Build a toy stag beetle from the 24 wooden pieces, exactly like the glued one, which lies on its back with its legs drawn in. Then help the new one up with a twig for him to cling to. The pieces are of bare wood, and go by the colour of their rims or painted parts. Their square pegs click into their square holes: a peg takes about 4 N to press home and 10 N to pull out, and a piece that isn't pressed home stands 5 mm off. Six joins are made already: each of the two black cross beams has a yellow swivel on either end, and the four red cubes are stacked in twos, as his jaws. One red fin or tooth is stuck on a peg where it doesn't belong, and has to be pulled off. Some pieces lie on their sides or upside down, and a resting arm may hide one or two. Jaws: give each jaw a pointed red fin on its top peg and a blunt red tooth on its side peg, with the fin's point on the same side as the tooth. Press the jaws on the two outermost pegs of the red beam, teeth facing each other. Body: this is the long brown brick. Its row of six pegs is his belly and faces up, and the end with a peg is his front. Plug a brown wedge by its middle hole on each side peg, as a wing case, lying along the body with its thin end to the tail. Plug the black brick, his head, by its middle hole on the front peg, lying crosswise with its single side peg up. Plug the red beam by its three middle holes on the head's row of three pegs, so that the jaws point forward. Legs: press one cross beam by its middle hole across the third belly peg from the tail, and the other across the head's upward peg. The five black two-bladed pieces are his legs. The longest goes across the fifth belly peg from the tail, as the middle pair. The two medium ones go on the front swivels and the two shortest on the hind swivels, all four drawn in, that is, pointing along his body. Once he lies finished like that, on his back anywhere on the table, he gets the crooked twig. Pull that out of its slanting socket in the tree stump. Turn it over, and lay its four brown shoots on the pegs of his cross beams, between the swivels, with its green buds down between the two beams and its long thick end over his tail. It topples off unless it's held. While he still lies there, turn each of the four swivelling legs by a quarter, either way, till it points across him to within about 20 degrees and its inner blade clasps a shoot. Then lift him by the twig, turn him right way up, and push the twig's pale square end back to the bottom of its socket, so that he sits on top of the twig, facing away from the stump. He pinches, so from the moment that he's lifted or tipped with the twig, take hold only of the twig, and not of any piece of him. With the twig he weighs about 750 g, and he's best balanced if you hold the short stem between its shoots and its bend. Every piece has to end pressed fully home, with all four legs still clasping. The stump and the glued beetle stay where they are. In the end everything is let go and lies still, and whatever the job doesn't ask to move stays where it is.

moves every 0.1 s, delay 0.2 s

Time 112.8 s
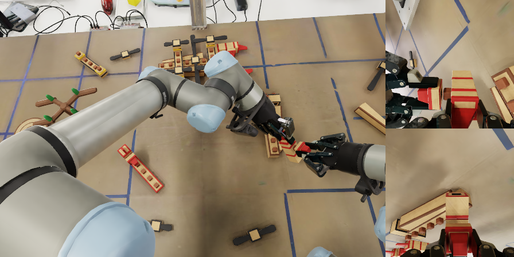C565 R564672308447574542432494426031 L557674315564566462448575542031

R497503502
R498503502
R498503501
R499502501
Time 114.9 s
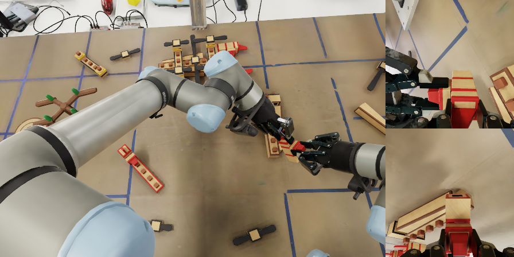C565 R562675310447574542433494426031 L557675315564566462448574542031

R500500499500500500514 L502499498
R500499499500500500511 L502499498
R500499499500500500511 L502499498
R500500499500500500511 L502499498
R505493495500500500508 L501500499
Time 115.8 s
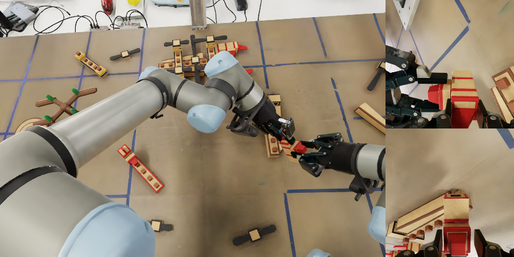C565 R563673309447574542433494426042 L557674315564566462448575542031

R574495532 L442484485529530495490
R588507549493502493500 L432483482535540494468
R594517557485503488500 L428482480540547493468
R598523562473506477500 L427483480541552493468
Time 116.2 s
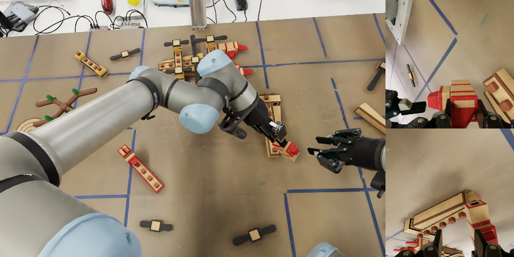C565 R577670313448574542432494426042 L547672312560571462460567563031

R600525565464509469500 L428485480540555493490
R600526566458511462500 L430487481539558494490
R600524566455513457500 L432488482537559495490
R592521561460512459500 L434490483535561495490
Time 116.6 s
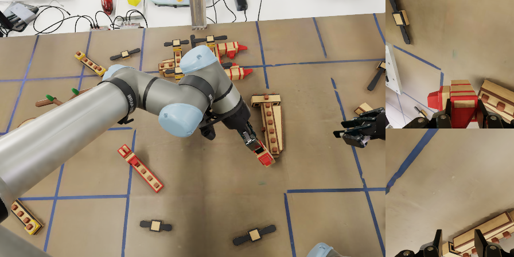C565 R600676327465591524428490432042 L530668307548580465498541591031

R584518557466511462500 L435492483533563496490
R568514547475508470500 L436493483530564496490
R555511538482506477500 L437495483528565497490
R537508526488504485500 L437496483525566498490
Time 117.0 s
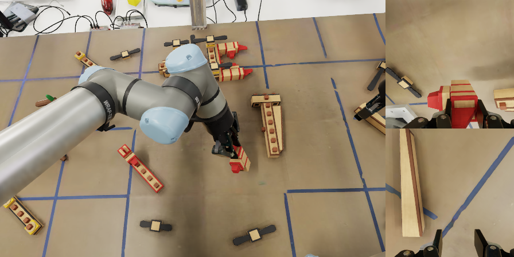C565 R622681341498600494419495442042 L514665303534589469546512588031

R522505516493502491500 L437497483523567499490
R512503509496501495500 L436499483520568500490
R506501504 L435500483518569501490
R503500502 L433502482515569501490
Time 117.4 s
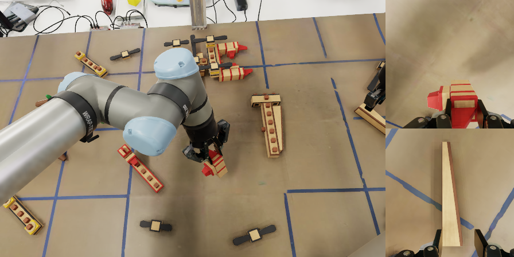C565 R631683347510598484417500445042 L500665299520594474586496551031

L431503482512570502490
L428505481509569503490
L425507481507569504490
L427508481505563505490
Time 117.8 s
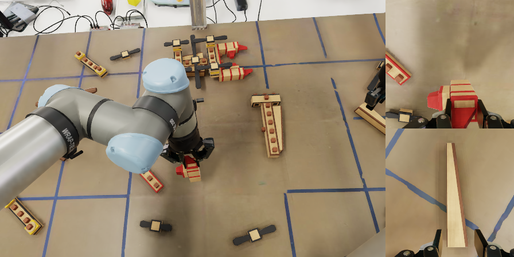C565 R632683348511598483417500445042 L483665295505598479600494495031

L429509481503557505490
L439508484502546505490
L448507486501536504490
L464505490500524503490
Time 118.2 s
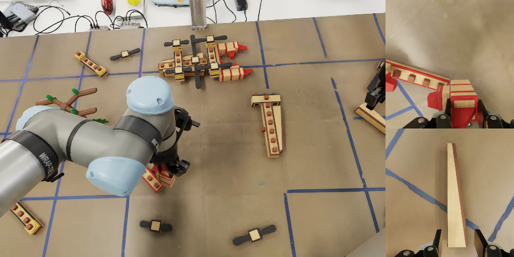C565 R632683348511598483417500445042 L466667290491598484584499446031

L477503494500515502490
L487502497500508501490
L494501499500504500490
L497500499
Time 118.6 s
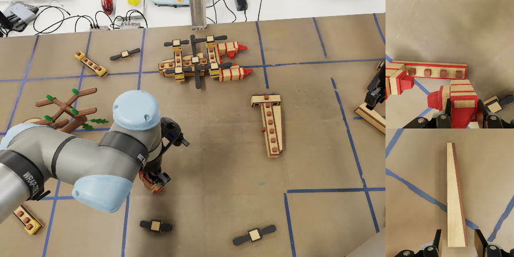C565 R631683348511598483417500445042 L458668288486598487572501431031

hold
hold
hold
hold
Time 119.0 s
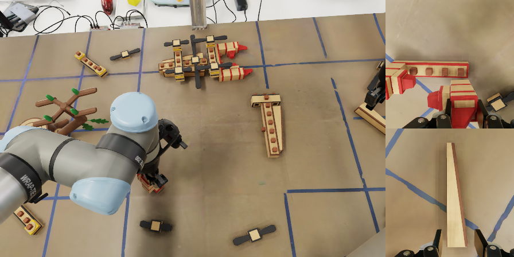C565 R631683348511598483417500445042 L457668288486598487571501429031

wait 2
L501500501504501494490
L501499501508502488490
L502499502511504484490
L502498502513504481490
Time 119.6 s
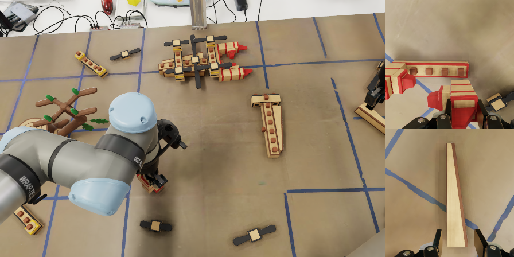C565 R631683348511598483417500445042 L457668288489599489571500429031

L502498501510504485490
L501499501507503490490
L500499500504502494490
L500500500502501497490
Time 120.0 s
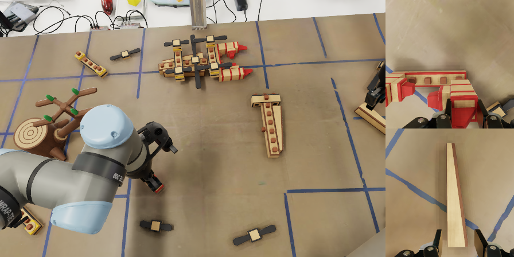C565 R631683348511598483417500445042 L458668288502600498568497427031

hold
hold
hold
hold
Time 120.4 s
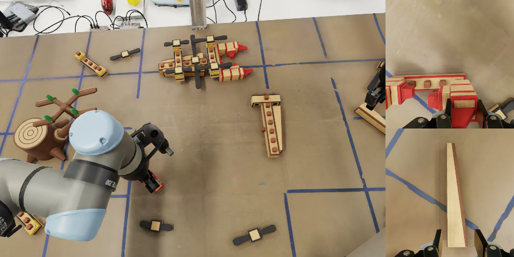C565 R631683348511598483417500445042 L458668288505600500568496426031

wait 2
R500504499 L500502500
R501508499 L500505500
R501512498 L500507500
R501516498 L500508500
R501517497 L500508500
R501518497 L500508500
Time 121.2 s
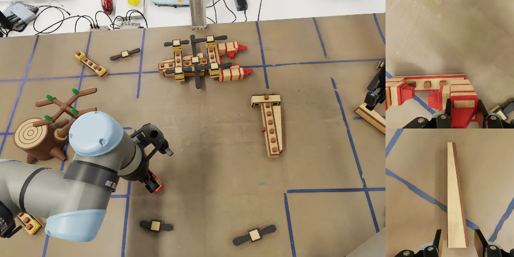C565 R632684348511598484417500445042 L458669288505600500568497426031

R502518497 L500507500
R502518497 L500507500
R502517497 L500506500
R502517497 L500507500
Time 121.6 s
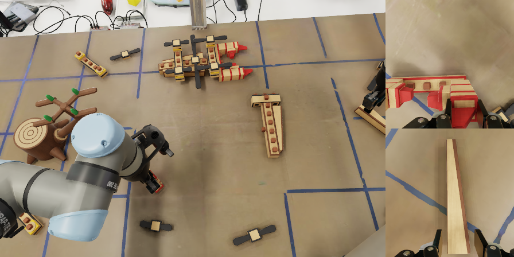C565 R632688347511598484417500445042 L458670288505600500568497426031

R501517497 L500507500
R501518496 L500508499
R501517496 L500508499
R501517496 L500507499
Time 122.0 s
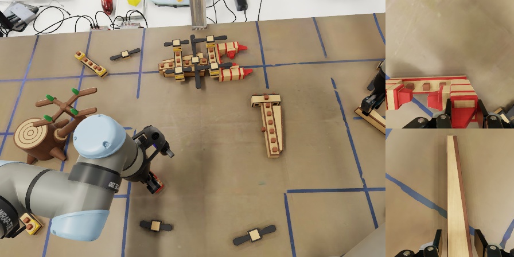C565 R633692347511598484417500445042 L458672288505600500568497426031

R501517497 L500507500
R501513497 L500506500
R501509498 L500506500
R500506498 L500505500
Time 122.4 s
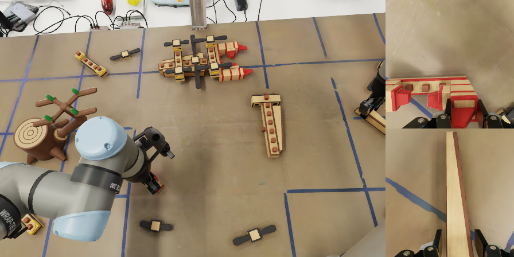C565 R633696346511598484417500445042 L458673288505600500568497426031

R500504499 L500505500
R500503499 L500504500
R500502499 L500503499
L500502499
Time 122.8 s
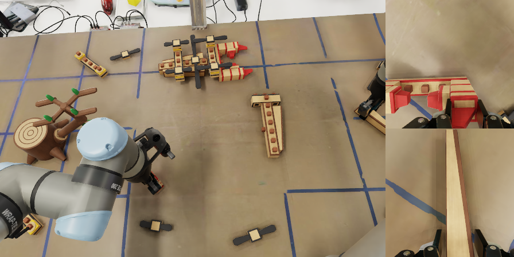C565 R633697346511598484417500445042 L458674288505600500568497426031

hold
hold
R500500500500501500460 L499497499
R500500500500501500460 L499492499
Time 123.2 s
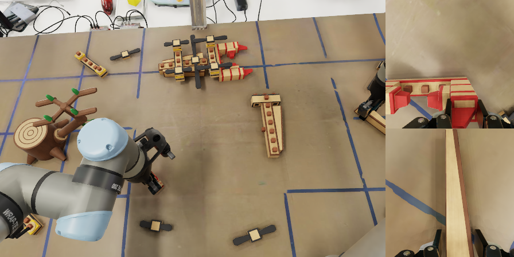C565 R633697346511598483417500445042 L458674289505600500568497426031

R500500500500501500460 L499492499
L500492500
R500499500500500500471 L500494501
R500499500500500500471 L500496501
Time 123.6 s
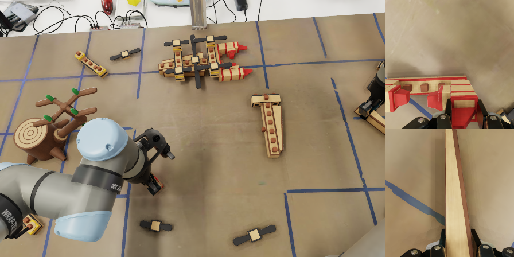C565 R633697346511598483416500445030 L458674288505600499568496426031

R500500500500500500471 L500497501
L500498501
hold
hold
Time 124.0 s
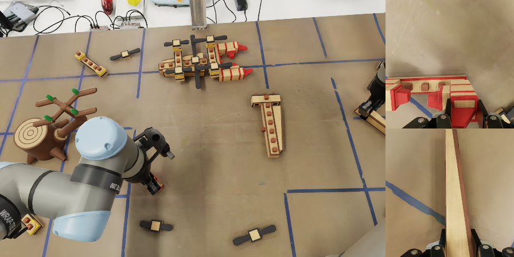C565 R633697346511598483416500445030 L458673288505600500568496426031

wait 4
L500502500
L500504500501500500490
L500505500
L500506499
L500506499
L500506499
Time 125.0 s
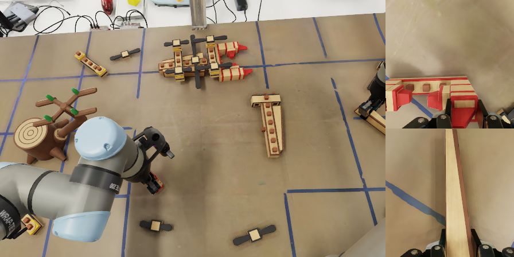C565 R633697346511598483416500445030 L458673289505600501568497426031

L500505499
L500505499
L500504499
L500503499
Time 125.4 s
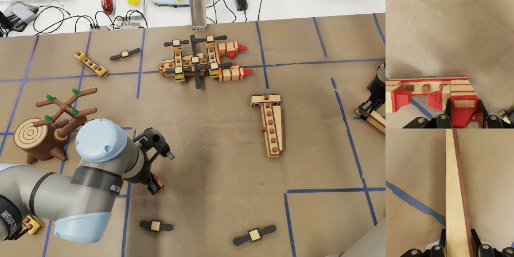C565 R633697346511598483416500445030 L458674289505600501568497426031

L500502499
L500502499
L500502499
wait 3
L500500500
hold
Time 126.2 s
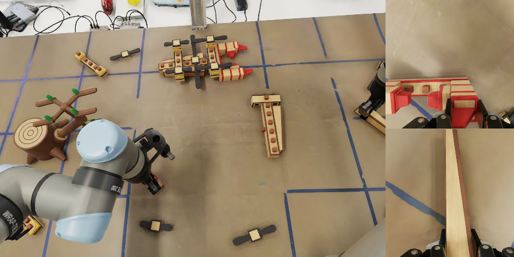C565 R633697346511598483416500445030 L458675289505600501568497426031

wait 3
L500496499
L500492498
L500492498
L500492499
L500495500
L500496500
L500498500
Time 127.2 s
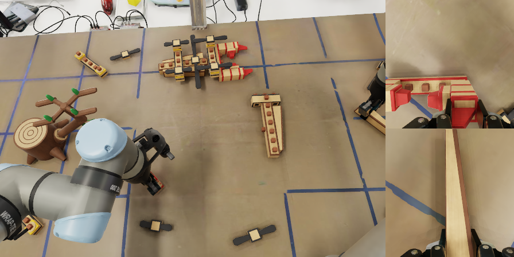C565 R633697346511598483416500445030 L458673288505600500568497426031

hold
hold
hold
hold
